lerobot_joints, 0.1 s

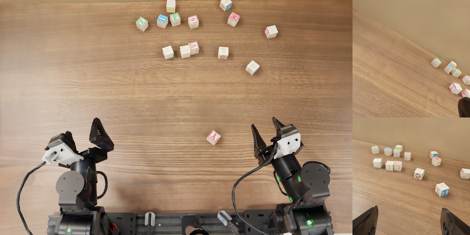R joints 6 7 4 -6 -12 -5, 238 -191 176, 94 30 -17, 32 -95 6, 54. L joints -2 2 2 -10 -10 -29, 238 273 170, 98 15 -15, 20 -87 45, 91. Camera 29 33 893, 31 0 -95, -2 -100 -1
{"right_j1.pos": 6.1, "right_j2.pos": 7.5, "right_j3.pos": 3.7, "right_j4.pos": -6.3, "right_j5.pos": -12.3, "right_j6.pos": -5.2, "right_grip.pos": 60, "left_j1.pos": -1.8, "left_j2.pos": 1.7, "left_j3.pos": 1.9, "left_j4.pos": -9.9, "left_j5.pos": -10.5, "left_j6.pos": -28.8, "left_grip.pos": 100}

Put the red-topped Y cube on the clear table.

{"right_j1.pos": 12.5, "right_j2.pos": 18.8, "right_j3.pos": 11.8, "right_j4.pos": -11.5, "right_j5.pos": -7.2, "right_j6.pos": -9.9, "right_grip.pos": 60, "left_j1.pos": -1.8, "left_j2.pos": 1.7, "left_j3.pos": 1.9, "left_j4.pos": -9.9, "left_j5.pos": -10.5, "left_j6.pos": -28.8, "left_grip.pos": 100}
